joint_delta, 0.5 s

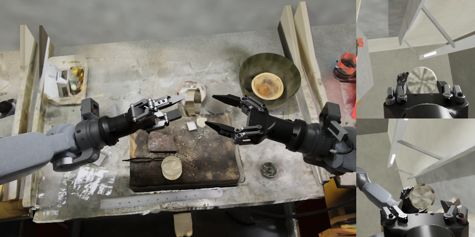R joints -147 -33 78 94 110 34 -53, 493 -66 274, 30 94 13, 93 -26 -27, 82. L joints 152 48 -76 -83 -153 21 67, 509 -9 275, 17 -94 28, -14 25 96, 62. Camera 147 -10 864, 48 2 -87, -2 -100 -4

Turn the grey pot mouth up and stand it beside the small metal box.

R483506526498487492504501 L503501499504502501503459
